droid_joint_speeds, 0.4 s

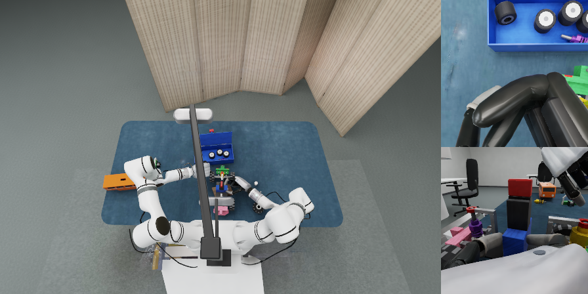R joints 29 -106 -4 -65 -98 64 44, 279 -40 84, -24 96 -13, 97 24 -1, 31, tips -2 92 127, -16 120 152, -14 79 81, -30 80 71, -46 83 61. L joints -75 -82 28 -85 87 63 48, 387 102 110, 33 5 -94, 8 -100 -3, 34, tips 0 89 126, 20 121 148, 18 80 81, 34 81 71, 54 79 71. Camera -100 -13 1288, 48 0 -88, -2 -100 -1

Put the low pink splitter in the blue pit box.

[-0.27, -0.11, 0.09, -0.23, 0.18, 0.03, -0.46, 1.00, 0.000, 0.000, 0.000, 0.000, 0.000, 0.000, 0.000, 0.000, 0.000, 0.000, 0.000, 0.000, 0.000, 0.000, 0.000, 0.05, 0.07, 0.08, -0.14, 0.39, 0.08, 0.06, 0.66, 0.000, 0.000, 0.000, 0.000, 0.000, 0.000, 0.000, 0.000, 0.000, 0.000, 0.000, 0.000, 0.000, 0.000, 0.000]
